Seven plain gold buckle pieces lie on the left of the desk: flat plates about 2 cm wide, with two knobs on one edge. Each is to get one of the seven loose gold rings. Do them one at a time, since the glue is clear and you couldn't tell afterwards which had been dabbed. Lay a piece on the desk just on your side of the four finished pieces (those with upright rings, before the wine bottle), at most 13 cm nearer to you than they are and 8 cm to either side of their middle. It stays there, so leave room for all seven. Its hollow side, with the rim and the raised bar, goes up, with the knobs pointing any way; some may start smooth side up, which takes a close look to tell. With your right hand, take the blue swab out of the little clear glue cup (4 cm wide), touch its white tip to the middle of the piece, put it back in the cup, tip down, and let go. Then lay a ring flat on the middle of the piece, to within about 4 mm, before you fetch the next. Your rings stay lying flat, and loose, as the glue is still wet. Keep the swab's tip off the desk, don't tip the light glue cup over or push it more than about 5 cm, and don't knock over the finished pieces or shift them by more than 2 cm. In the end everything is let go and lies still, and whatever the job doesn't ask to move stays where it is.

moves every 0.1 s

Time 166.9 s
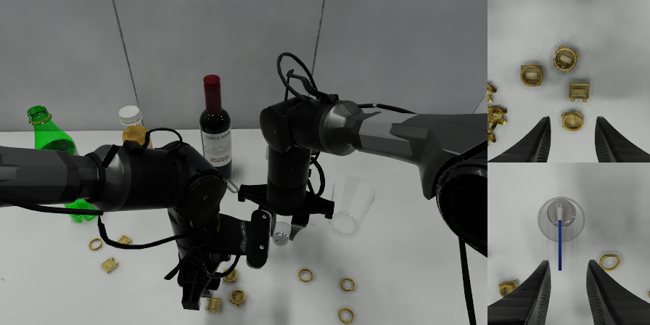C543 R518624339501600498596499473027 L487622318501600503495503400033

L460480542498447499500
L458487549497438500500
R496504499 L464491557497435499500
R492508498 L471496561498434498500
R492515498 L482497562499439496500
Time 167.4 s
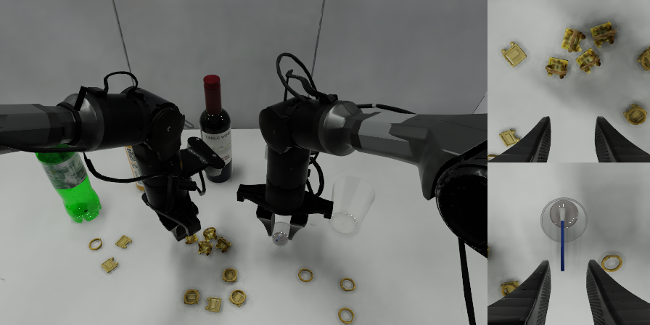C543 R518624340500600499596499473027 L474619341500600503569502428033

R493522498 L489497560501444495500
R496524498 L495502550500456496500
R498522498 L498508541499465497500
R499514498 L499516523497478499500
R499509498 L498521510495487500500
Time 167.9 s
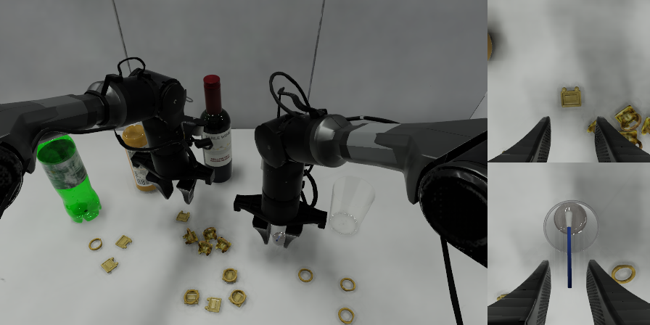C543 R516630339500600499596500473026 L473625358500600504595501470033

R499507498 L497523502494493501500
R499506498 L497523501494496501500
R499506498 L498517501496496501500
R500505498 L498512501498497500500
R500503499 L498504501499497499500
